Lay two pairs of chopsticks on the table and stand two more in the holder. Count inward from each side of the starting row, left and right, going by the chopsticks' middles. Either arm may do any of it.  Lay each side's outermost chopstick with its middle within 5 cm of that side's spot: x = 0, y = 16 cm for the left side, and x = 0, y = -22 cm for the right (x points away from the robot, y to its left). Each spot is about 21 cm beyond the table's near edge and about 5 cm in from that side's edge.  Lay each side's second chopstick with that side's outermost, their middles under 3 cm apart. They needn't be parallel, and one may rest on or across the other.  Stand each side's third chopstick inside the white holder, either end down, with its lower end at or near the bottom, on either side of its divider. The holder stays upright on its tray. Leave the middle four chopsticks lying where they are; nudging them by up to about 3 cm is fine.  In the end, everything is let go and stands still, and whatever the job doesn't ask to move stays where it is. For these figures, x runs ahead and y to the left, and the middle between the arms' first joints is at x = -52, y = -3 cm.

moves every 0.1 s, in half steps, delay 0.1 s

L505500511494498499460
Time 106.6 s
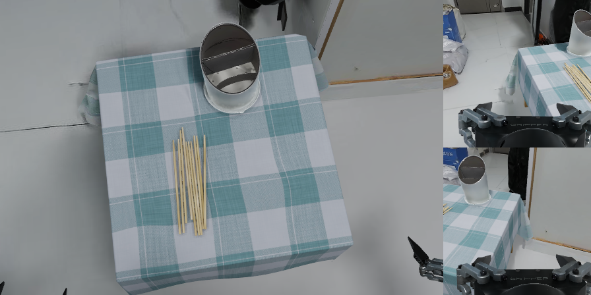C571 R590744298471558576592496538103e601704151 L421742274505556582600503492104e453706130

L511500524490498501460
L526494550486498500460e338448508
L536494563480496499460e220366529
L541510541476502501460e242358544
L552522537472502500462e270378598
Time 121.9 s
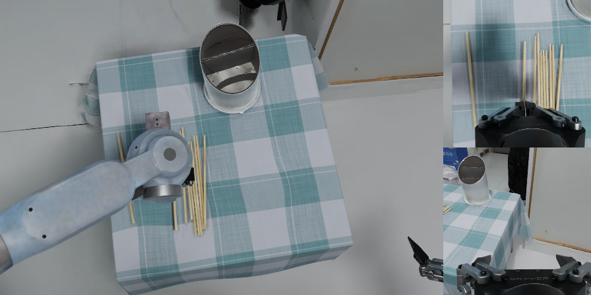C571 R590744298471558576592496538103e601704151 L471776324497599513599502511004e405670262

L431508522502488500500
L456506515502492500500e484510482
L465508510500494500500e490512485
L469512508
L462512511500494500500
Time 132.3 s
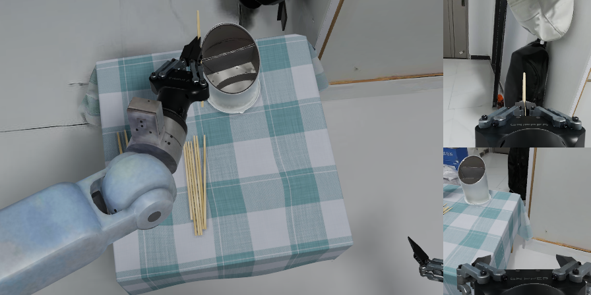C571 R590744298471558576592496538103e601704151 L490702369523525594597490479004e395668250

L515508522519504496500e511538505
L511502526523504495500
L511512522518504498500
L506512515512502500500
L508508513512504498500
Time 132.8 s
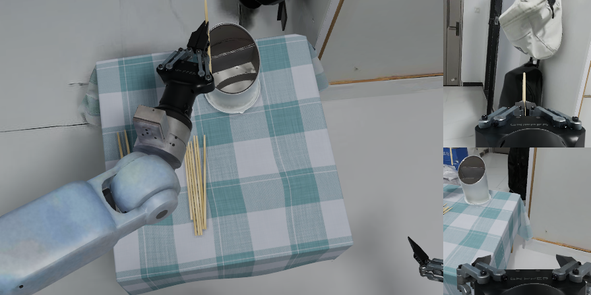C571 R590744298471558576592496538103e601704151 L493702374527508596596491474004e398675252

L509508511514504498500
L507512511514502498500
L509512509514502498500
L505510507510502499500e510526499
L503510506510502499500e508526499
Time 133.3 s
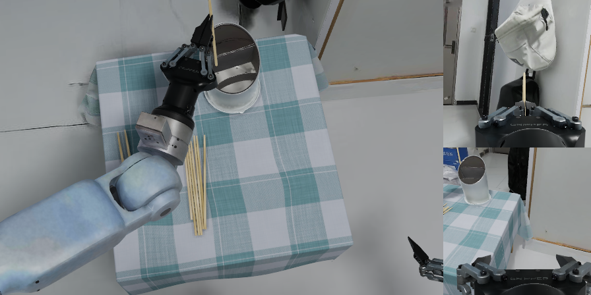C571 R590744298471558576592496538103e601704151 L494702376529495596595493471004e401680254

L505504509512502500500
L505510505506502501500
L504510501
L502506498
L502504500
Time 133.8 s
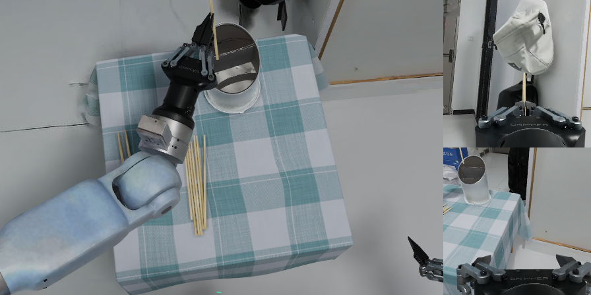C571 R590744298471558576592496538103e601704151 L495702377530490595595494469004e403684254

L502504500
L502506500
L502504500
L502504498
L502504498
L504504499
L504504499
L502504498
L502504498
L504504499
L504504499
L502504498
L502504498
L504504499
L504504499
L502504498
L502504498
L504504499
L504504499
L502504498
L502504498
L504530497
L506556497
L509580495
L507582495e520560486
L507584495e523568479
L501564496
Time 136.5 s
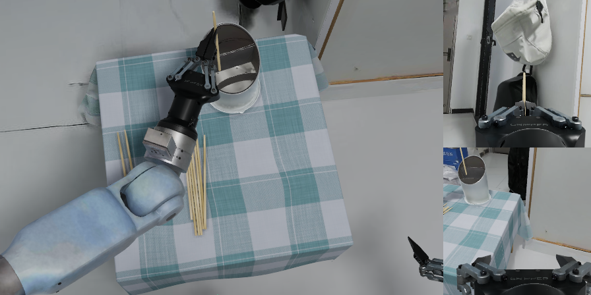C571 R590744298471558576592496538103e601704151 L496717376530490595595494469004e406691253

L502556496
L504554497
L507560495e522550483
L504552497e519550476
L500542498
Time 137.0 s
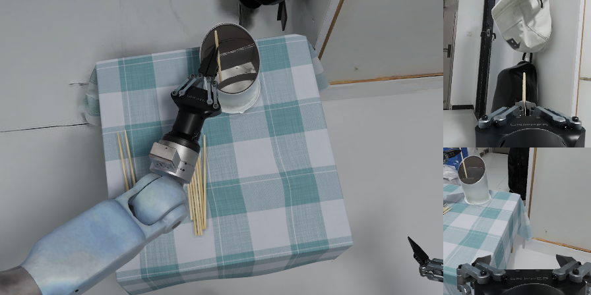C571 R590744298471558576592496538103e601704151 L496729376530490595595494469004e410701250

L502526498
L504520499
L506520499e512528485
L506522497e512532481
L502522496
